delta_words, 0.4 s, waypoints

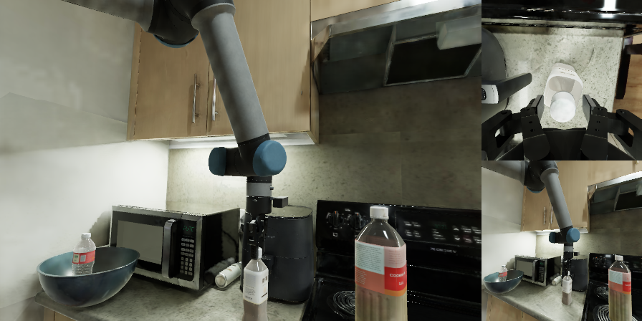R 55 200 689, 0 100 0, -37 0 -93, 48. Camera 412, 0 -8 100, 100 -3 0

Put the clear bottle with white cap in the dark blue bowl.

R left 1 up 10 near 1 tipaway 0 close 48
